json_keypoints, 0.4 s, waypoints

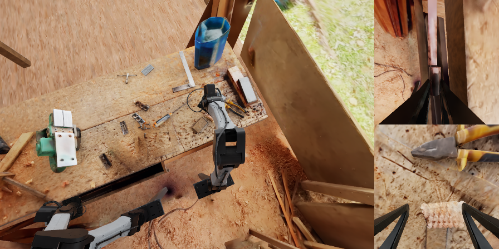R 388 -351 38, 16 -24 -96, -86 -51 -1, 98. L 176 525 -20, 18 36 -91, 98 -6 17, 20. Camera 141 -98 871, 25 -10 -96, -37 -93 0
{"right": {"points": [369.0, -322.1, 152.3, 438.9, -321.2, 38.3, 337.3, -381.5, 36.7]}, "left": {"points": [153.7, 481.3, 89.5, 195.4, 523.8, -16.6, 156.1, 526.2, -23.5]}}

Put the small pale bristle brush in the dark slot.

{"right": {"points": [359.1, -321.9, 136.8, 423.8, -318.4, 19.7, 321.6, -377.8, 21.2]}, "left": {"points": [152.0, 471.9, 71.9, 180.1, 509.2, -39.1, 160.3, 510.1, -42.0]}}
